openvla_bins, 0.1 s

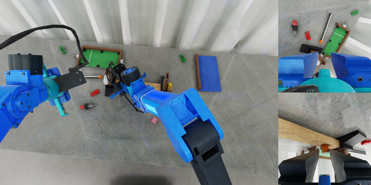R -74 -47 788, -42 -27 87, -82 53 -23, 22. L -243 -26 570, 2 -18 98, -35 -92 -16, 26. Camera 750, 0 -38 -92

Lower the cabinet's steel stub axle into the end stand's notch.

128 128 128 128 128 129 10 128 128 128 128 128 128 80
